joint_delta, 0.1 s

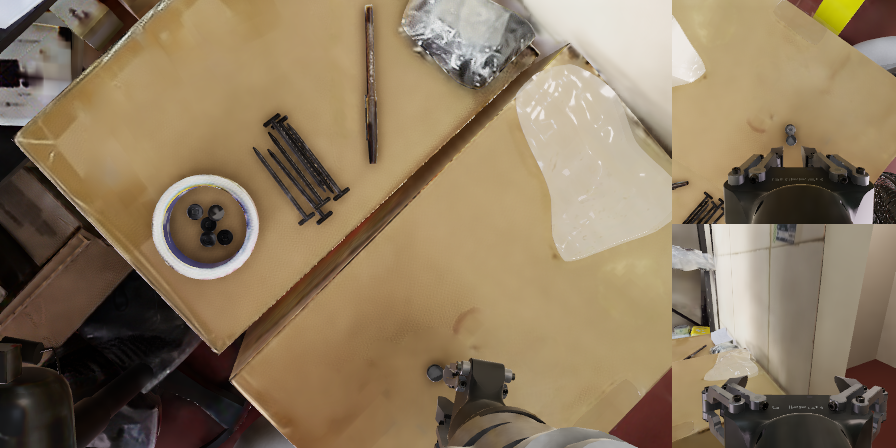R joints -105 57 71 134 42 -33 -22, 420 -342 180, 93 26 -28, 27 -96 1, 102. L joints 120 80 -72 -94 -75 37 46, 433 10 104, 0 -3 -100, -99 17 0, 22. Camera 593 151 720, -3 -7 -100, 2 -100 7

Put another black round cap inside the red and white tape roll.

L508503502501498500490501
